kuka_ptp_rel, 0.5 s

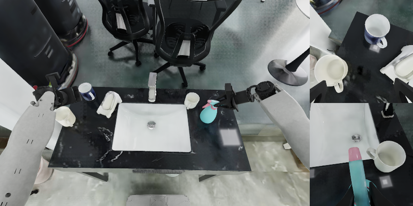R joints -15 -45 23 84 -9 -9 71, 565 -262 169, 11 75 -65, 99 -14 0, 20. L joints -4 37 3 -110 84 54 -59, 549 446 223, 55 21 -81, 37 -93 1, 89. Torso joints -102. Base. Head 0 58. Camera 158 59 814, 53 -2 -85, 0 -100 2

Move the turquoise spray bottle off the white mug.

R: PTP_REL {A1 0.19, A2 -0.26, A3 -0.39, A4 0.82, A5 0.02, A6 -1.13, A7 -0.53}
R: GRIP(0.0)
L: PTP_REL {A1 -0.22, A2 0.18, A3 0.02, A4 0.00, A5 -0.06, A6 0.00, A7 1.30}
L: GRIP(46.1)
